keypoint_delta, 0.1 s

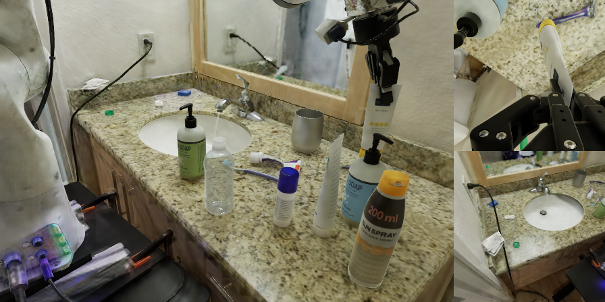R 321 180 602, 33 94 -7, 15 2 99, 9. Camera 400, 0 45 89, 100 -1 0

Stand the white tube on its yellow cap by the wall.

R559522510507500523499499505
